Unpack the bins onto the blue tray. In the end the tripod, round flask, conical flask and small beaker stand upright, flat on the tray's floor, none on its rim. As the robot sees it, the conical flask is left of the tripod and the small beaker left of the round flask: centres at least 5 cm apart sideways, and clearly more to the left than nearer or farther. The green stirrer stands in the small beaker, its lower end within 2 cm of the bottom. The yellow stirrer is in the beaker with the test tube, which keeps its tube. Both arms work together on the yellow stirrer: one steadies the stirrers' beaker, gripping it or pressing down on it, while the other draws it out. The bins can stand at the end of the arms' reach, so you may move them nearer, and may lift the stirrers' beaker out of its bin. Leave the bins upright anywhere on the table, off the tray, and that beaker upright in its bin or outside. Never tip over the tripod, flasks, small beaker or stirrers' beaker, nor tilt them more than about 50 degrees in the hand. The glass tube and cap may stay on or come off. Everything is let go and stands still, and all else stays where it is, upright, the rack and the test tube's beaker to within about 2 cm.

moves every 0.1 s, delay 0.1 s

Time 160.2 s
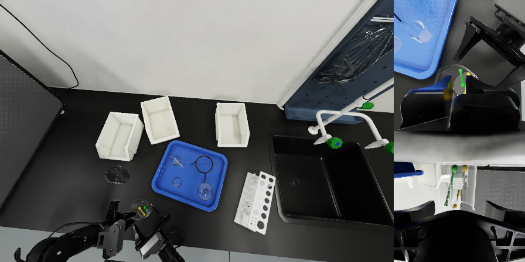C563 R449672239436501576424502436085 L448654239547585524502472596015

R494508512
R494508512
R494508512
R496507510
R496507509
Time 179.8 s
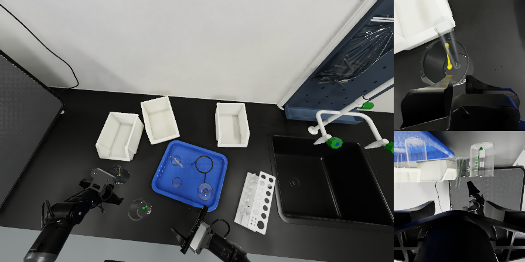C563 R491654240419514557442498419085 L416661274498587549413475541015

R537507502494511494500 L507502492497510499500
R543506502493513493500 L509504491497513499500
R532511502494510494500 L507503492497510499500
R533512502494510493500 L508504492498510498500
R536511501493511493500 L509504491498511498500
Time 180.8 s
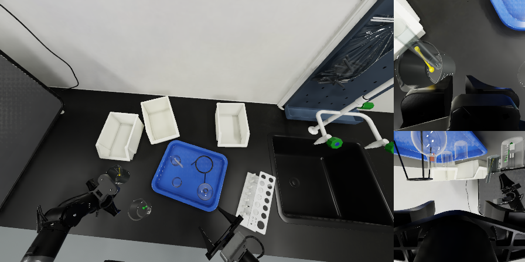C563 R519643239440522577421497439085 L421664267512590543430477567015

R530515502492509492500 L510504492499510496500
R530516502491509492500 L510504491499510496500
R533513502491510492500 L511505490499511496500
R539510502491512492500 L513506488499513495500
R528511503492509493500 L511505491499509495500
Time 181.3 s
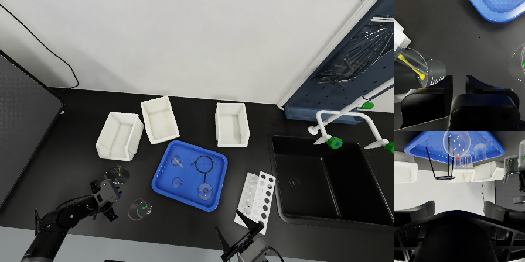C563 R534639238454528584412497453085 L424666264520590540442478579015

R528510503492509492500 L512504491500509495500
R531508503492510492500 L512505490500510494500
R534507504491511492500 L513505489500512494500
R528510504491509492500 L512504490500510494500
R523512505491507493500 L512503491500508494500
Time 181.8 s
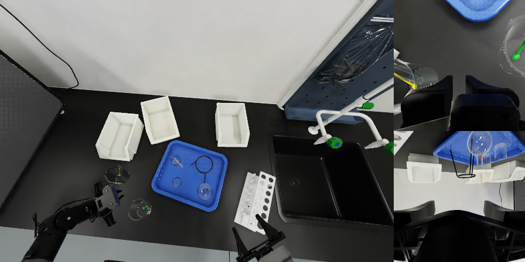C563 R547635236468531589406499467085 L426668261527588538455477586015

R519514506492506494500 L511503492500506494500
R516514507492505494500 L511502493499505494500
R513514507492504495500 L510502494499504494500
R510514508492504495500 L510501494499504494500
R509515508492503496500 L510502494498503494500
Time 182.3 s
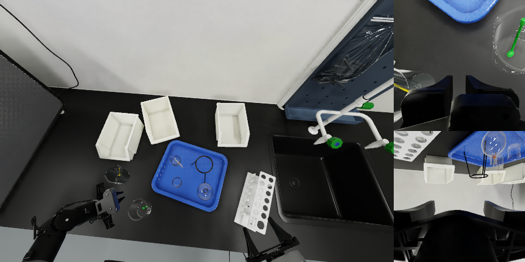C563 R554633235476533591404501474085 L427668259531587538462475589015

R508516508492503496500 L510502494498503494500
R509516508492503496500 L510502494498502494500
R508515508492503497500 L511502493498502493500
R506516509492502497500 L510501494498501493500
R502517509492501497500 L510500495498501494500
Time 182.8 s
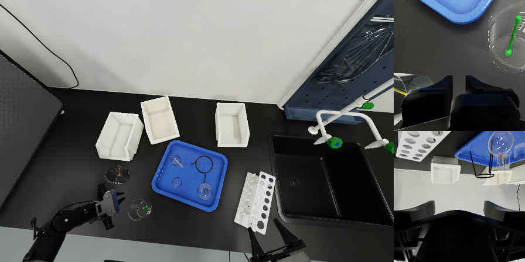C563 R557632235480534592402502478085 L427669259533587538465474590015

R500517509492500497500 L509500495497500494500
R500517509492500497500 L509500495497500494500
R500518509492500498500 L508501496497500495500
R500518509492500498500 L505501497498500497500
R499516507493500498500 L503501498
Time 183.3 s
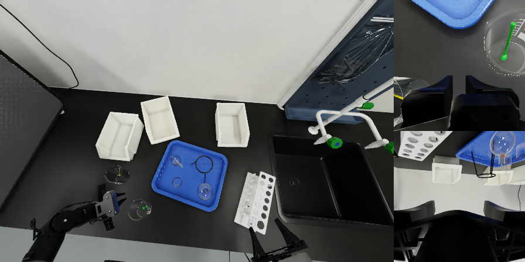C563 R558632235480535592402503478085 L429668258536586537464477590015

R499513506494500498500 L501502499
R499509504496500499500
R499505502
R499502501
hold
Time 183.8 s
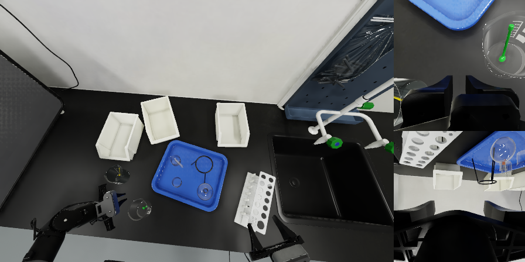C563 R557636237481540590402503478085 L429669258537586536464477590015

hold
hold
hold
L505491495498500501500
L510482491496500501500
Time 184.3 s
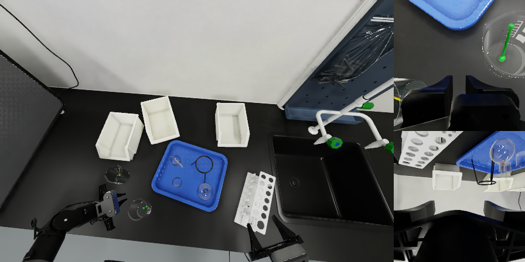C563 R557636237481540590403503478085 L430669257537586535463479591015

L516478487495500502500
L519478486496501502500
L520484486496500503500
L519489487496500503500
L519494489496500503500
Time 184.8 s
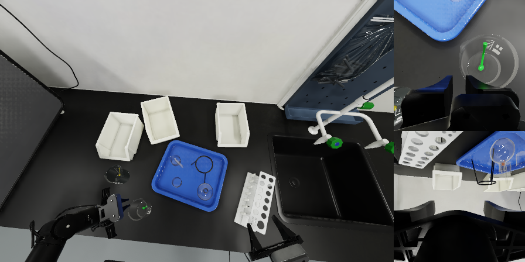C563 R557636237481540590403503478085 L438663250536590526465487593015

L519498490497500503500
L519503493497499503500
L518507495498499502500
L515513499498499502500
L513518502498499503500
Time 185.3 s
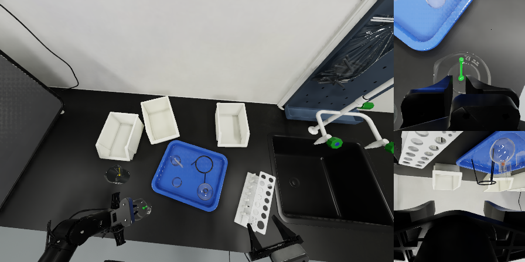C563 R557636237481540590403503478085 L446665245535592519466493594015

L511521506499499503500
L509521508499499503500
L505515508
L502513507
L500512506
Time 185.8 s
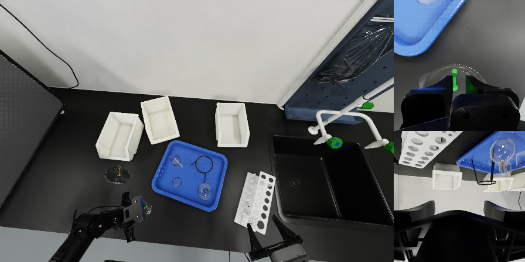C563 R557636237481540590402503478085 L450672246533593515466497594015

L500511505
L500509505503501501500
L500508505503501501500
L500508505503501501500
L500507505503501501500
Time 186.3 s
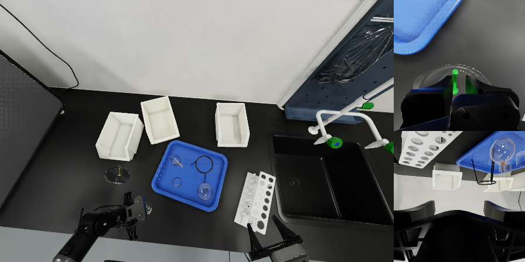C563 R557636237481540590402503478085 L450677246532593515465497594015

L500506504503501501500
L500506504503501501500
L500505504503501501500
L500503504503502501500
L500501503502502501500
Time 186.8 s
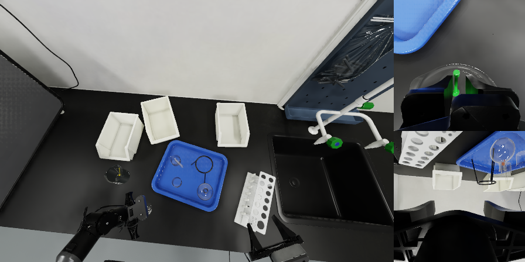C563 R557636237481540590402503478085 L450679247532593516465496594015

L500500503
L499500503502501501495
L499499503502501501495
L499499503502501501495
L499499503502501501495
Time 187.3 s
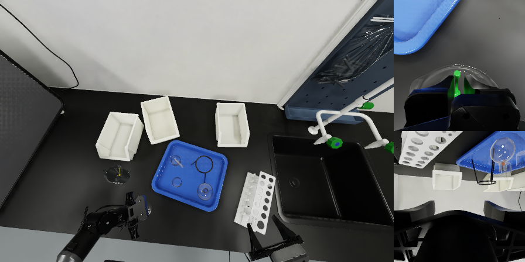C563 R557636237481540590402503478085 L450679247532593516465496594009

L499499502502501501495
L499499501501500500495
L500499501
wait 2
L500500500501500500507
L500500500
hold
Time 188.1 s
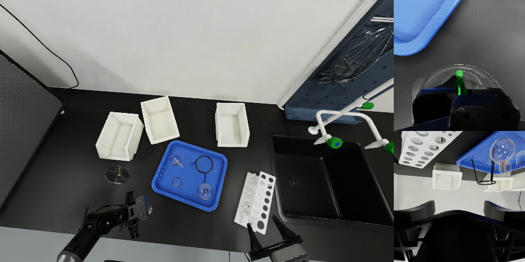C563 R557636237481540590402503478085 L450679247532593517466494594003

hold
hold
L499487499500499499500
L498475498501497499500
L495459496501493497500
L493449495502489495500
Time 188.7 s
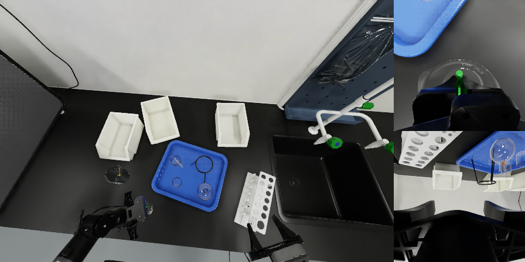C563 R557636237481540590402503478085 L450673247533592520464492593003

L498442498503485493500
L505438502503482491500
L517445513504480490500
L527453524504479489500
L533471530504481490500
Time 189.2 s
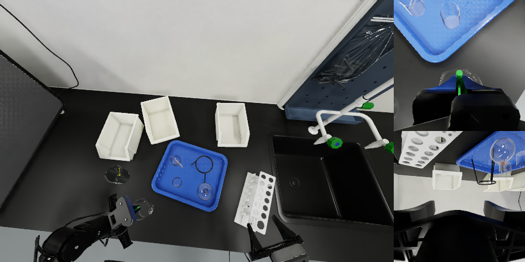C563 R557636237481540590402503478085 L454649249537587533444492582003

L534484534504483491500
L534493536504485492500
L534494538505486493500
L535493539507486493500
L535492539507486493500
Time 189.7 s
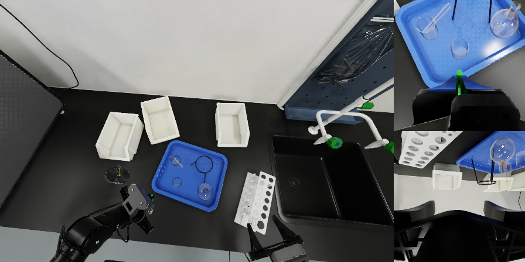C563 R557636237481540590402503478085 L467647261537583542428497570003

L535493539508486492500
L535493538509486491500
L533492536509487491500
L523489528509491493500
L516494523509492494500
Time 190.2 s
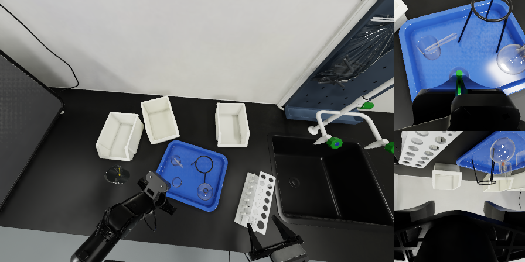C563 R557636237481540590402503478085 L479650272534580550417500556003

L513498519509493494500
L512501518509493494500
L510501515508494494500
L508495513508496495500
L506493511508498496500
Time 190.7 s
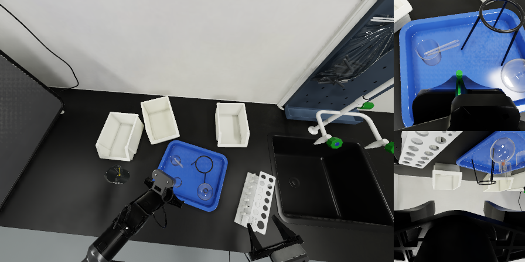C563 R557636237481540590402503478085 L482655275532577555412502547003

L506493510508500497500
L505495509507501497500
L506495509507501497500
L506495508507501497500
L505495509507501497500
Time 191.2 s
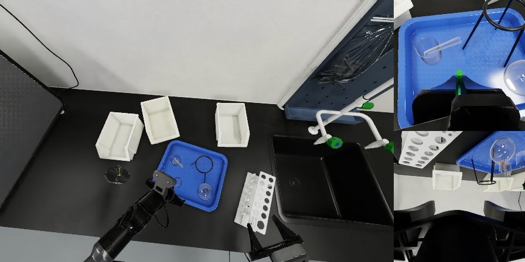C563 R557636237481540590402503478085 L482658276531576557411502546003

L505492508507501497500
L506488508507501497500
L506486508507501497500
L506486508507502497500
L506486508507502497500
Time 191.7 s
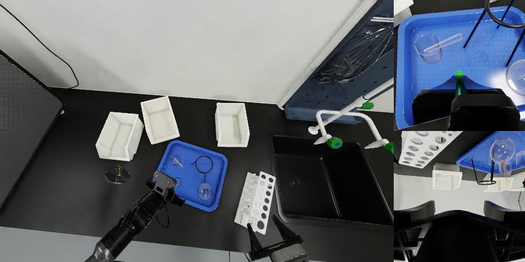C563 R557636237481540590402503478085 L481660276531576557411502545003

L506486508507502498500
L504488507505502498500
L503490505504501498500
L502492503
L502493502
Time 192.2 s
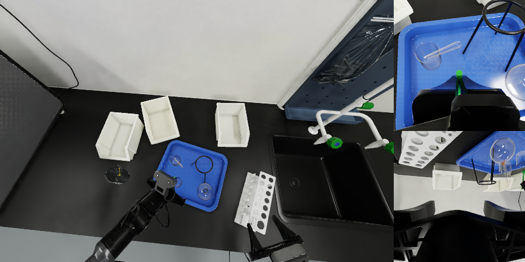C563 R557636237481540590402503478085 L483658277533573560412501547003

L501495501
L500497501
hold
hold
hold
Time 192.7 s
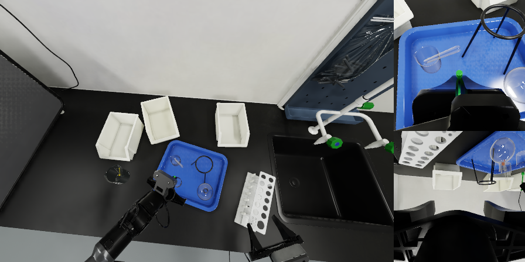C563 R557636237481540590402503478085 L483656277534572561412501547003

L500486500
L500473499
L499486499
L499505497
L499519498497500502500
L499519498
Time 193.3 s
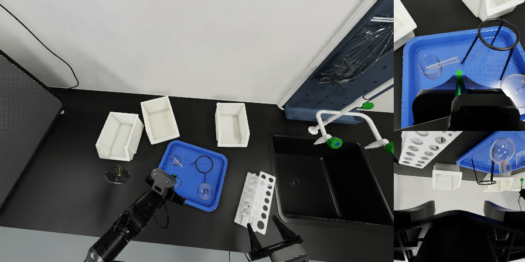C563 R557636237481540590402503478085 L483651278534571562412501547003

L499519499
L499519499
L499519499
L498519499
L498518499
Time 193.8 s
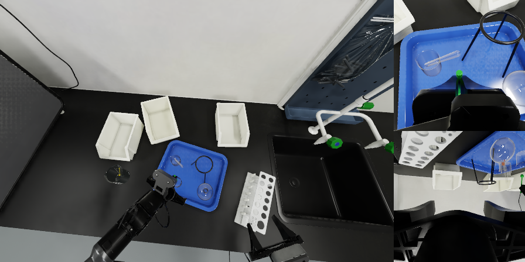C563 R557636237481540590402503478085 L483655278534571562412501547003

L499518499
L499516499
L499513498
L498510498
L498509498
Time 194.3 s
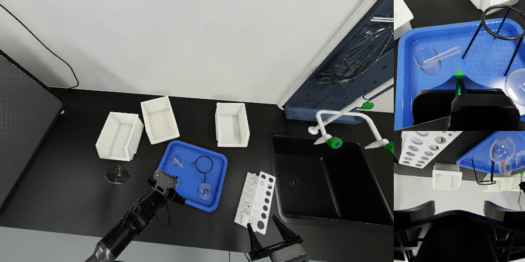C563 R557636237481540590402503478085 L483657278534571562412501547003

L498509498
L498509498
L499508498
L499505499
L500502500
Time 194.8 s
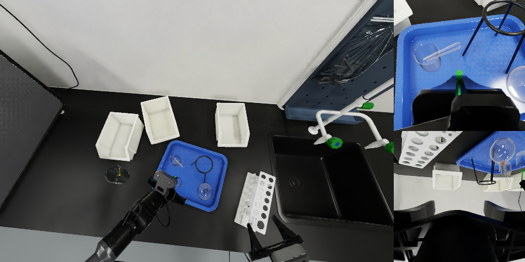C563 R557636237481540590402503478085 L483659278533572561412501547003

hold
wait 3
L500503500500503500500
L501506500499505500500
L501513500499507501500
L499518500499507501500
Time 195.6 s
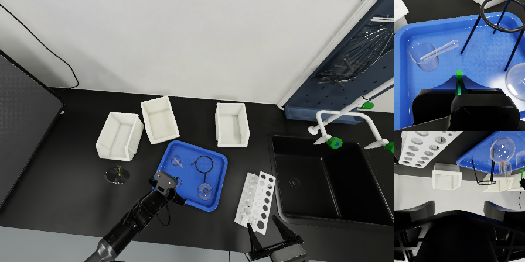C563 R557636237481540590402503478085 L484661277536573558414502551003

L499521501500505500500
L500520501
L500515501
L500512501
L500510502
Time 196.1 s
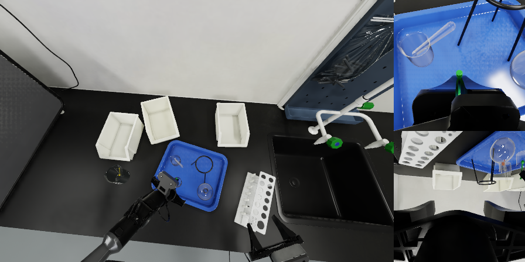C563 R557636237481540590402503478085 L484669277538573556416501555003

L500509501
L499508501
L499506501
L499506501
L499506501
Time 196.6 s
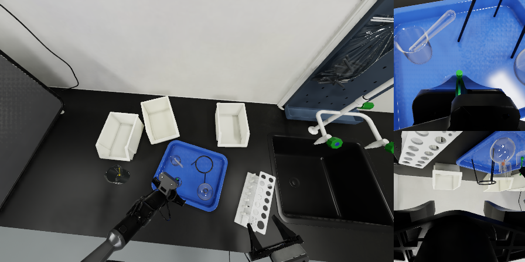C563 R557636237481540590402503478085 L484673277538573556416501555003

L499505501
L499503501
hold
hold
hold
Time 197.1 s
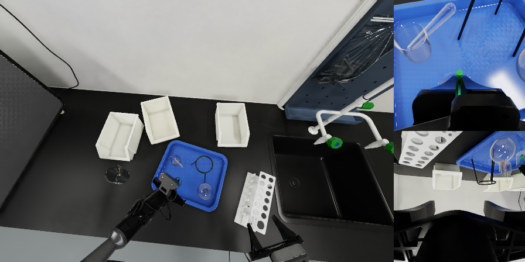C563 R557636237481540590402503478085 L484675277538573556416501555003

L499499500500500500514
L499499500500500500514
L499499500500500500508
hold
hold
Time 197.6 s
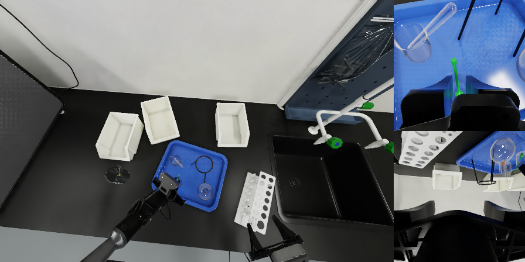C563 R557636237481540590402503478085 L484675277538573556416502555015

hold
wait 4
L500491500
L501483499
L500475499
L501469500
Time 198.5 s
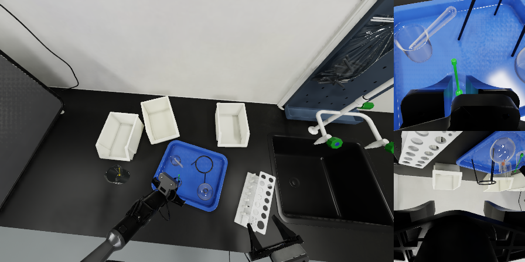C563 R557636237481540590402503478085 L483671277538573556417501555015

L495462492
L489456484
L483455476
L479456472
L479462472
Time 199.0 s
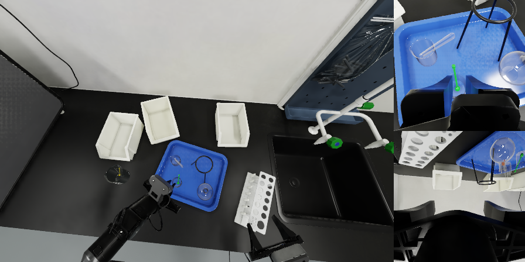C563 R557636237481540590402503478085 L479652270539572557417502556015

L479468472
L486483482
L493496492498499502500
L498503500
L500505502
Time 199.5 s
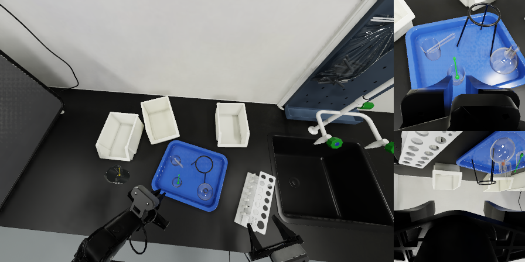C563 R557636237481540590402503478085 L474643262539572557417501555015

L500504502
L501504502
L501503502
L501503502
L501502502
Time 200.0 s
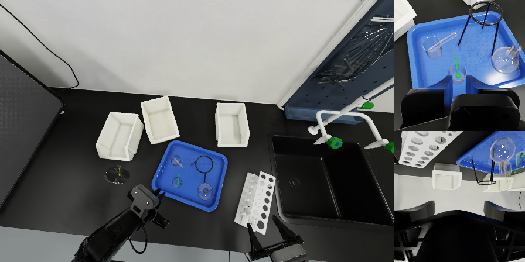C563 R557636237481540590402503478085 L473644263538573557416501555015

hold
hold
hold
hold
hold
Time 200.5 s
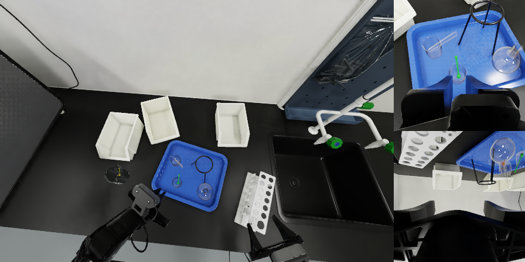C563 R557636237481540590402503478085 L473644263538573557416501555015

hold
hold
hold
hold
hold
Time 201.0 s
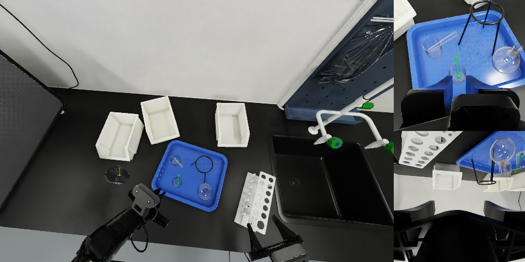C563 R557636237481540590402503478085 L473644263538573557416501555015

hold
hold
hold
hold
hold
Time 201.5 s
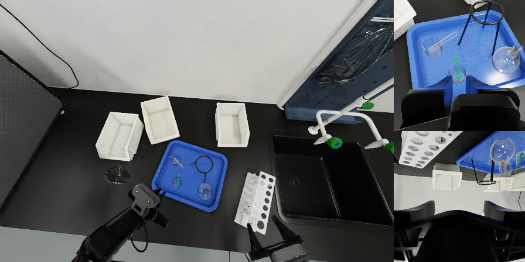C563 R557636237481540590402503478085 L473644263538573557416501555015

done
